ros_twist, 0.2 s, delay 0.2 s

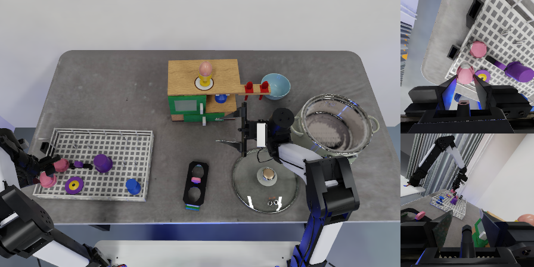R 377 -56 200, -2 100 0, 86 1 51, 61. L 261 504 85, 1 2 -100, 49 -87 -1, 40. Camera -4 8 915, 46 -1 -89, 0 -100 1

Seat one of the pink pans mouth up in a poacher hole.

right_twist: {linear: {x: 0.001, y: 0.002, z: -0.001}, angular: {x: 0.00, y: 0.00, z: 0.00}}
right_gripper: {position: 0.062}
left_twist: {linear: {x: 0.255, y: -0.128, z: 0.002}, angular: {x: -0.08, y: -0.87, z: -0.69}}
left_gripper: {position: 0.000}
